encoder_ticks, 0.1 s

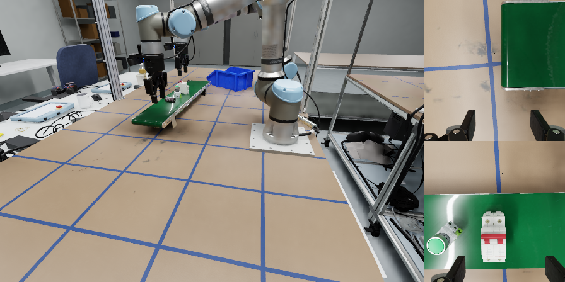R joints 113 -65 81 -107 -91 27, 558 1 184, 0 0 -100, -7 -100 0, 88. L joints -66 -95 -108 -67 91 28, 509 462 182, 0 0 -100, -6 -100 0, 64. Camera 128 1239 458, 17 -85 -49, -98 -20 0
3330,1305,2971,836,1017,2357,88,1301,968,819,1285,3084,2365,64

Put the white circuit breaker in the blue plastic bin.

3339,1317,2969,826,1017,2372,88,1301,968,819,1285,3084,2365,64
